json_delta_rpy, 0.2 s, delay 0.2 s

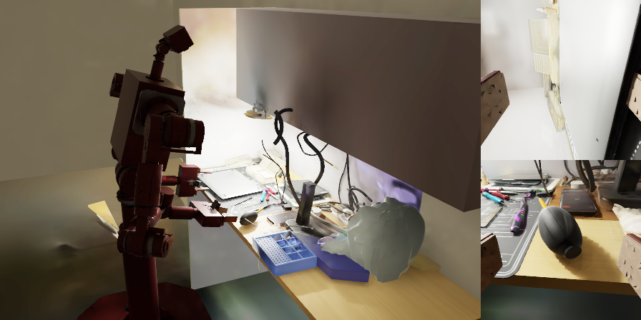R 244 -183 60, 96 10 -26, 10 -99 -1, 74. L 283 202 47, 98 9 -18, -18 -2 -98, 74. Camera -304 -1656 858, 35 87 -34, 93 -38 0

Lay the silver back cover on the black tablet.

{"left": {"position": {"x": 0.5, "y": 0.5, "z": 2.0}}}
